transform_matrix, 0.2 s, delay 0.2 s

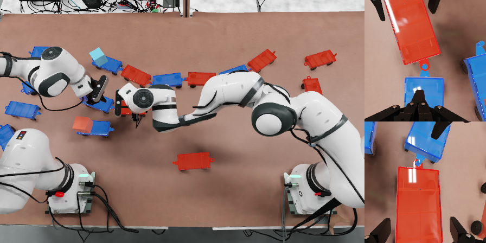R 346 271 48, 32 33 -89, 94 -2 33, 89. L 373 418 74, -5 -17 -98, -94 33 -1, 0. Camera -93 17 1041, 34 1 -94, 0 -100 -1
right matrix: -0.087 0.945 0.316 0.346 0.944 -0.023 0.330 0.271 0.319 0.327 -0.890 0.048; gripper: 0.089
left matrix: -0.332 -0.942 -0.048 0.373 -0.927 0.335 -0.167 0.418 0.174 -0.011 -0.985 0.074; gripper: 0.000

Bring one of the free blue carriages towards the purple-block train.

right matrix: -0.078 0.953 0.294 0.287 0.959 -0.009 0.282 0.222 0.272 0.304 -0.913 0.105
left matrix: -0.315 -0.947 -0.056 0.387 -0.931 0.320 -0.174 0.467 0.183 -0.003 -0.983 0.146
